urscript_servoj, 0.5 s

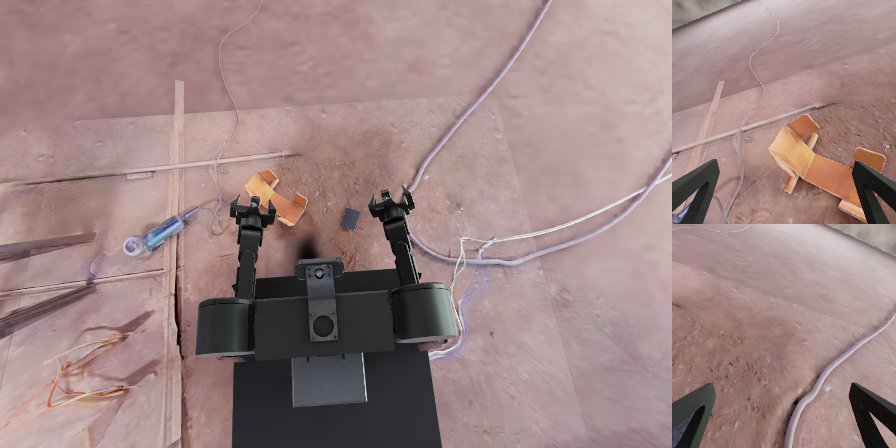R joints 4 12 5 -105 7 1 32, 443 -232 306, 94 -1 -35, 11 -94 32, 99. L joints -3 -11 -4 105 -6 -3 -32, 448 230 311, 94 0 -35, -10 -95 -29, 99. Camera -49 -22 1425, 33 -2 -94, -7 -100 -1
servoj([0.0744, 0.2145, 0.0920, -1.8401, 0.1136, 0.0241, 0.5547]) # right
rq_move(3) # right
servoj([-0.0558, -0.1875, -0.0746, 1.8368, -0.1048, -0.0439, -0.5620]) # left
rq_move(3) # left

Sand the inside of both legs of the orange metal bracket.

servoj([-0.0263, 0.2648, 0.0768, -1.8067, -0.0548, 0.1498, 0.8116]) # right
rq_move(26) # right
servoj([0.0192, -0.3491, -0.1062, 1.7482, -0.0765, -0.2317, -0.5187]) # left
rq_move(130) # left
